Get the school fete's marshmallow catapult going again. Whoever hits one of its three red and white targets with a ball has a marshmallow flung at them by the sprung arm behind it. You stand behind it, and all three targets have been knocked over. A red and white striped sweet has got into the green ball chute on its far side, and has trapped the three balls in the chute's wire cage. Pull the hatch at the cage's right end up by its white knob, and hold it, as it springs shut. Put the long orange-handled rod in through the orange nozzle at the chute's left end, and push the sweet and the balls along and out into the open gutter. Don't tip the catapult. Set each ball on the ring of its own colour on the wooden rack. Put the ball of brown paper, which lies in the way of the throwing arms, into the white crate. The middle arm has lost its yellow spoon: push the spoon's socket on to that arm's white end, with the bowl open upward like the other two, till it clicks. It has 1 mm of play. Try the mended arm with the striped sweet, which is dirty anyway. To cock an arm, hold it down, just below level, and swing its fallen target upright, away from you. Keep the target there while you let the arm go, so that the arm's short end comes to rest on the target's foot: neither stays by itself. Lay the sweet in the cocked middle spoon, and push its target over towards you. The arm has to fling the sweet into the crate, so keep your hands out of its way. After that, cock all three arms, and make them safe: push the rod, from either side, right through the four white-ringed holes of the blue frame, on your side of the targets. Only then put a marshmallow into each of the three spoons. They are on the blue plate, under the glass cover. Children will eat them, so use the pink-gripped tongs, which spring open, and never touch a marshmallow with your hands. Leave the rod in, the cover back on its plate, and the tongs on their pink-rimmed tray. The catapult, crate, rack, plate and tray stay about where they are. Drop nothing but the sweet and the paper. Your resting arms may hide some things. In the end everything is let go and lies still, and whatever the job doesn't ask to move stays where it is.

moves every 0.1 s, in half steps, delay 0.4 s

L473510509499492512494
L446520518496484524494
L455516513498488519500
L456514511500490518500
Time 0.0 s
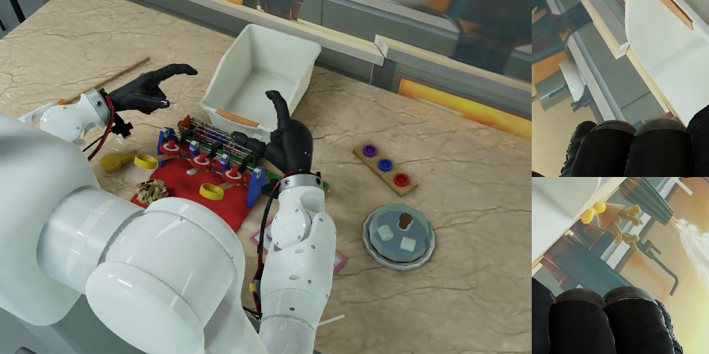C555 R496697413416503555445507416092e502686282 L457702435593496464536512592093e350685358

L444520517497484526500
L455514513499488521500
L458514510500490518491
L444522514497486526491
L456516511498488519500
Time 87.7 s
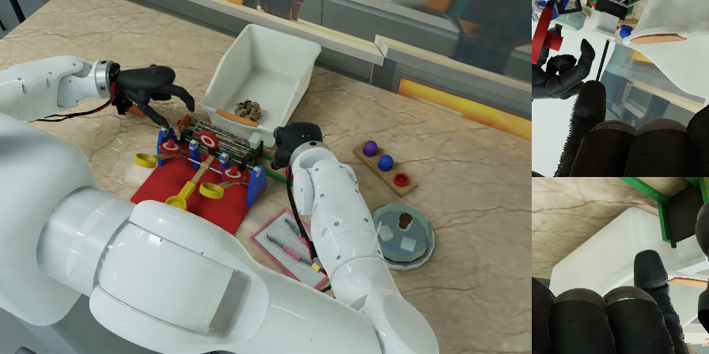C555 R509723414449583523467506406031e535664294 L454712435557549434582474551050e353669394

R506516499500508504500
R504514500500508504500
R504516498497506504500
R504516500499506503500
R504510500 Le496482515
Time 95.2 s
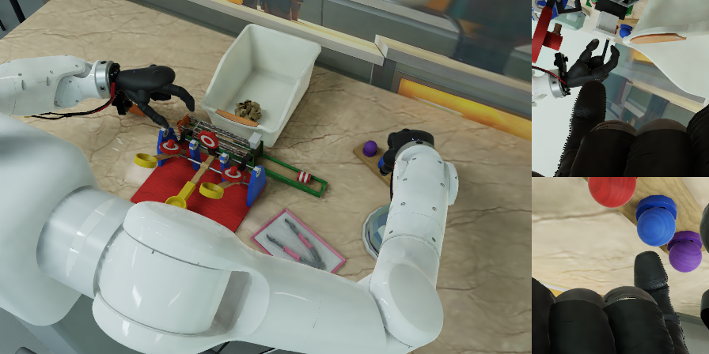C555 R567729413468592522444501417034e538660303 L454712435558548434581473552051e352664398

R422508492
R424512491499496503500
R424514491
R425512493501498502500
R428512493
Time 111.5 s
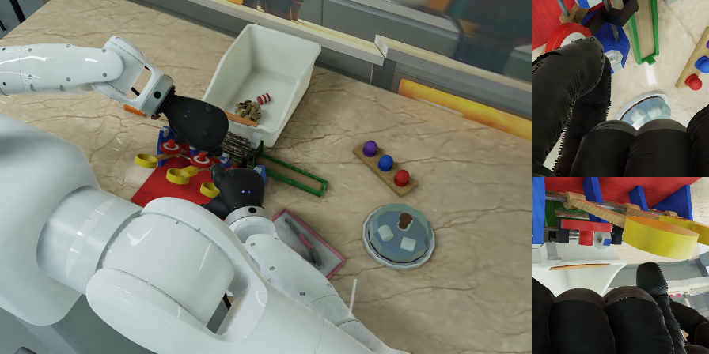C555 R476712380436569534462510408052e537651272 L473709408506600499599494487000e358656406

R491568478 L523548442
R494564483 L522548445
R496556488 L518546451
R498554492 L516548456
R500534496 L505544471
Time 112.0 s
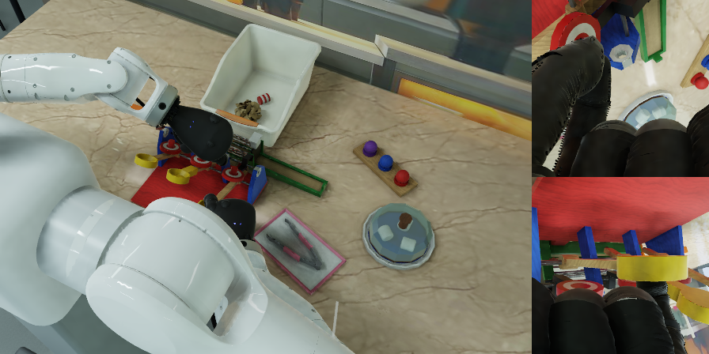C555 R472726373436569534462510408052e533657270 L476714403506600500599494487000e360659405

R502514495 L498542483
R503508496 L502530504
R503508496 L507518514
R503508496 L511510522
R503508496 L512510523
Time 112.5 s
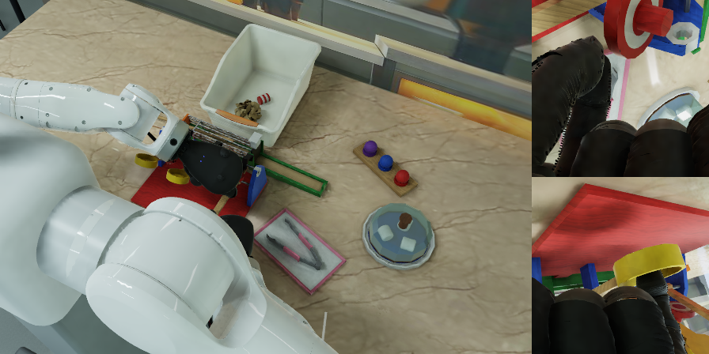C555 R471736371436569534462510408052e530662271 L479724393506600500599494487000e364665402

R503508496 L509488518
R504508494 L508466516
R503506496 L510454520
R503504496 L510456524
L512462530
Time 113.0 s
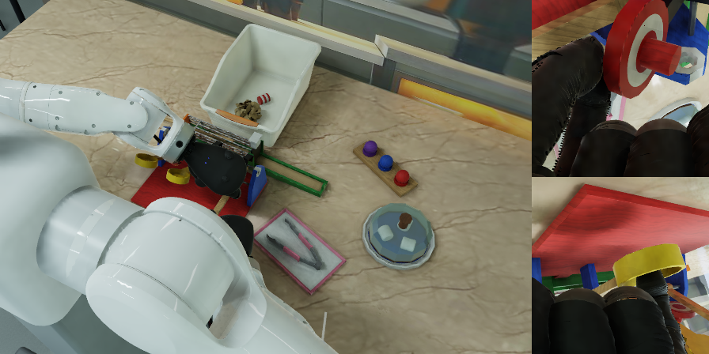C555 R471736372436569534462510408052e529662271 L481728396505600499599495487000e367665403

L516464532
L517470534
L516476532
L513484527
L512488521
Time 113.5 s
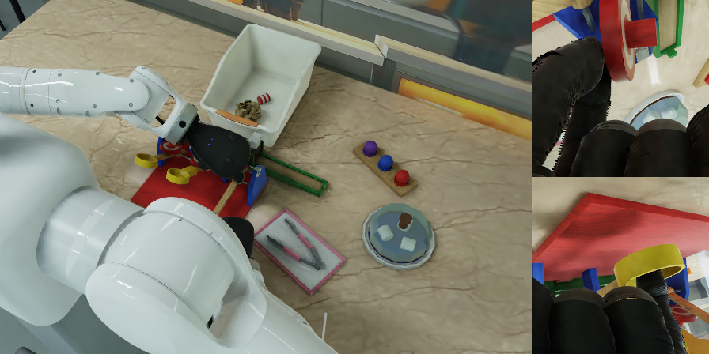C555 R472737371436569534461509408052e529662271 L483719401505600499599495486000e368662405

L508494512
L503496505
R500486500
R501474502
R499452503
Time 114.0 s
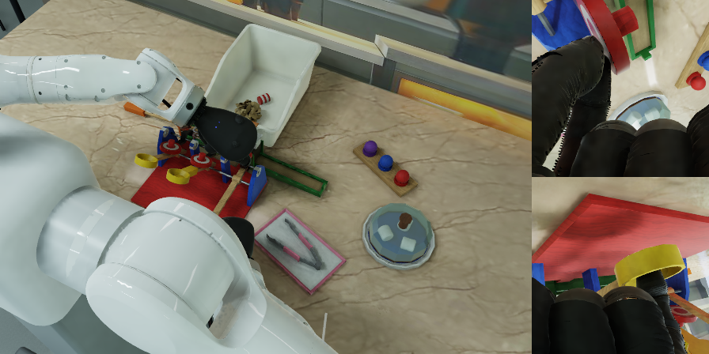C555 R472737371436569534461509408052e530662271 L486715407505600499599495487000e371660407

R499438503
R499440503
R499448503
R499458503 L492478484
R497462504 L483458466
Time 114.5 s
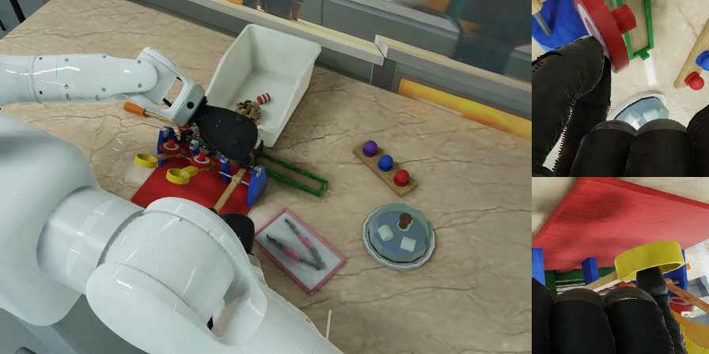C555 R472731370436569533461508408052e532659270 L487715407505600499599495487000e371660407

R498460519506498495500 L462466486505502497500
R498458537510494488500 L442484513510502497500
R501460542512494488500 L439496526509498500500e441492489
R494460543513494485500 L444500526509498500500e445492487
R486462543513492480500 L440506528510500497500
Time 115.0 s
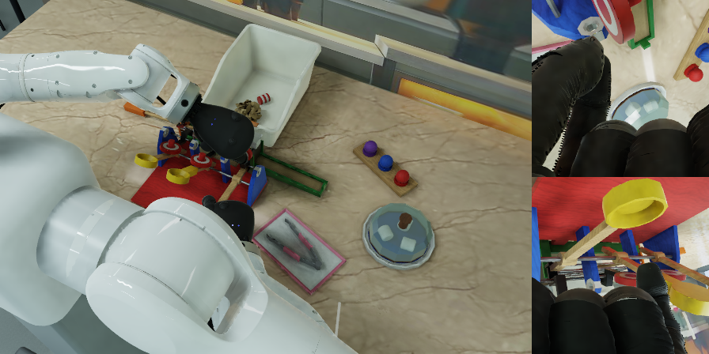C555 R472721371437570533461509408052e535653269 L484709404506600500599494487000e367659407

R480458546513490482500 L434510533511500499500
R486470529509494491500 L460508518
R484478526509496491500 L464506518504498500500
R478484524506494486500 L457504521508500498500
R478480527507494488500 L451508527509500500500
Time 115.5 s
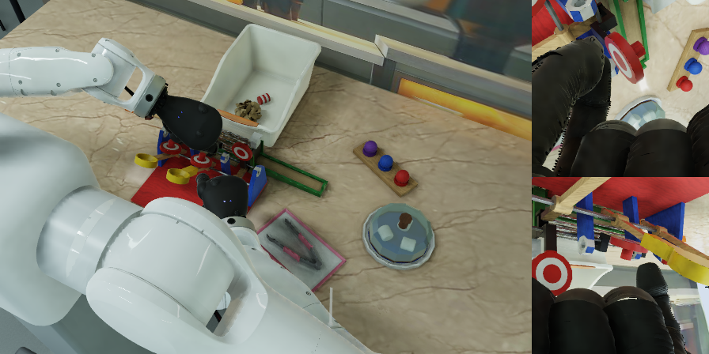C555 R471714379446576535470522407052e535655272 L469708411508599509599494486000e353656405

R480478523509494491500 L461506517
R484484517505496493500 L472506512503498501500
R484494517505496491500 L487504506
R482498518506496490500 L497502499
R486502516505496493500e486522507
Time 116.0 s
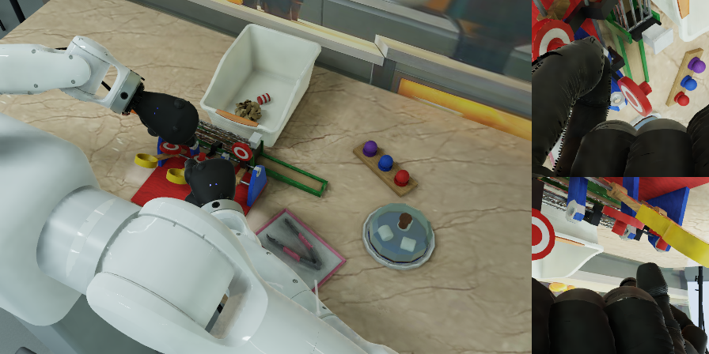C555 R468710385453580537477530407052e534660276 L458709417508598515599494486000e344651402

R487502513504496494500
R488502512504498494500
R488500512504496494500
R489500514503496492500
R492498511504498494500
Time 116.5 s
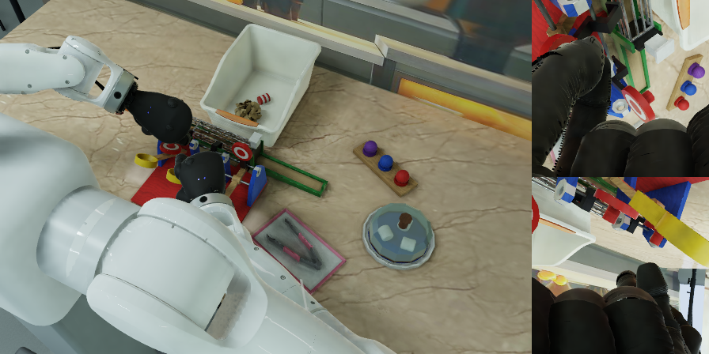C555 R465711388459582539483535408052e532664279 L456710418508598516599494487000e341650401

R492496506
R497496504
R497494504
R497494504
R497494504
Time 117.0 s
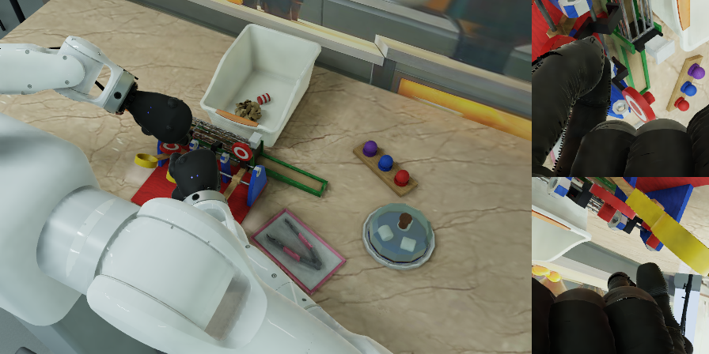C555 R463712390463584539487537408052e530666281 L456710418508598516599494487000e341650401

R499494503
hold
hold
hold
hold
hold
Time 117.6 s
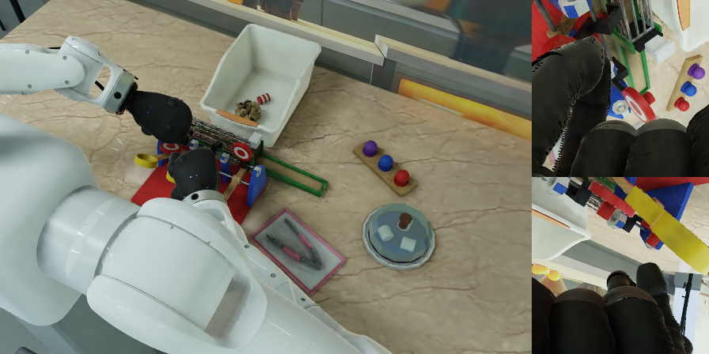C555 R463712391463584540487538408052e530667281 L456710418508598516599494487000e341650401

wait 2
R494518487
R488536475
R481556462
R478562460
R480568463 L510518479
R482572469 L520536459
R488568477 L523546442
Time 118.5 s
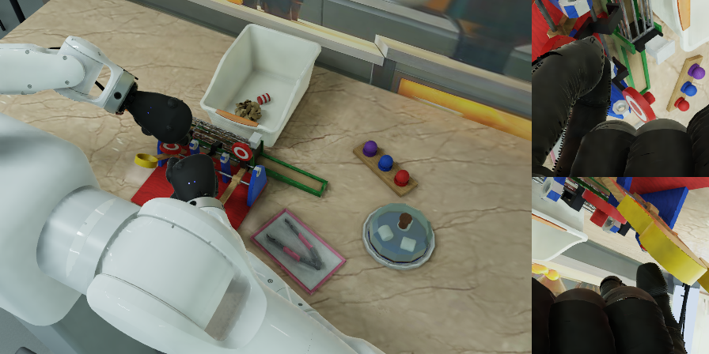C555 R462715388463583541487539409052e529667280 L456710418508598516599494487000e342650401

R491564482 L523544444
R494558487 L522544449
R494554492 L517546454
R495532494 L506544472
R496514496 L499542485
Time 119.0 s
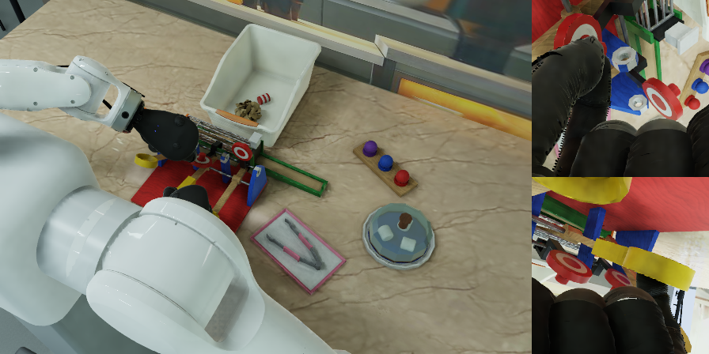C555 R458730382463583541487539409052e525671278 L460717410508598517599494487000e344654401

R496504496 L502528504
R497504495 L506516513
R497504495 L511508522
R497504495 L513508522
R498504496 L512486519
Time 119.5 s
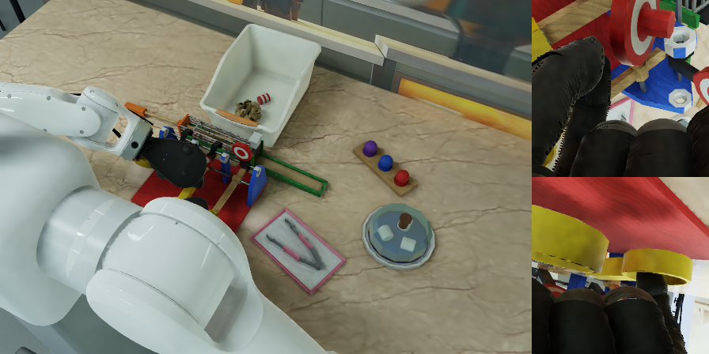C555 R458737381463584540487538409052e522674279 L462727403508598517599494487000e348660399

R499504498 L508464516
L510454520
L510456524
L514460529
L516462532
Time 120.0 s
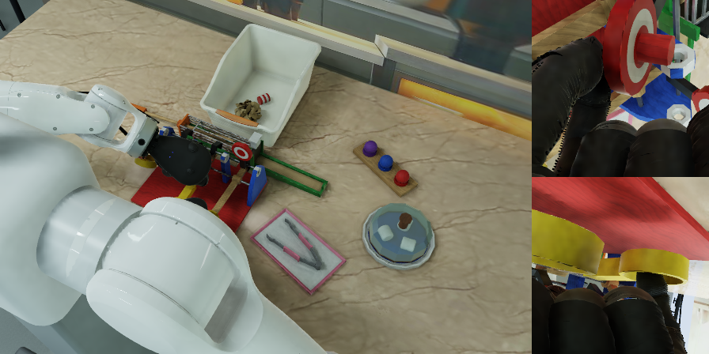C555 R458738381463584540487538408052e522674279 L464728406507598516599495487000e350661400

L517468534
L517474534
L515482526
L512486521
L507492510
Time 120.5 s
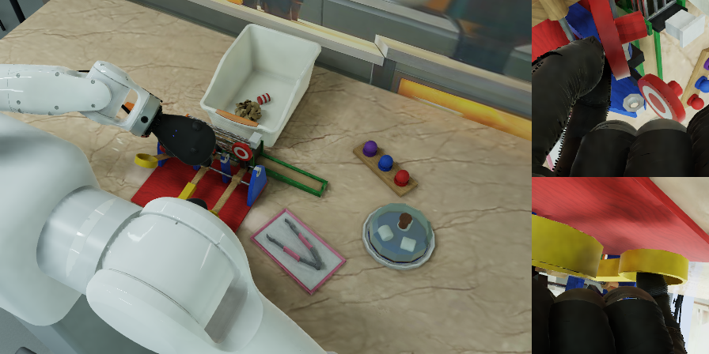C555 R458738381463584540487538408052e522674279 L467718412508598516599495486000e352658403

L504494507
R500486500 L502496504
R500474500 L501496502
R501454502 L503496501
R503440501 L504496503
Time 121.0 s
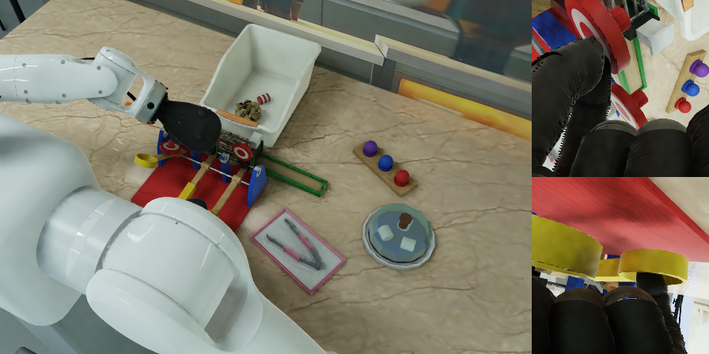C555 R457738381463584540487538408052e522674279 L469715417508598517599495487000e354657404

R504438504 L501498502
R504446504 L501498502
R506456504 L493478486
R504462504 L482458469
R501454520497496504500 L459466485495502494500
